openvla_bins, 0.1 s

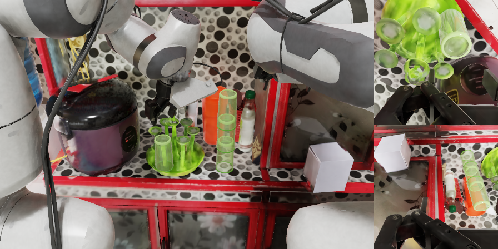R 213 -79 726, 4 47 88, -100 -4 6, 87. L -73 -17 1010, -21 66 72, -74 37 -56, 64. Camera 738, -2 -84 -54

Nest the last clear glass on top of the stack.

128 128 128 128 128 128 254 128 128 128 128 128 128 187
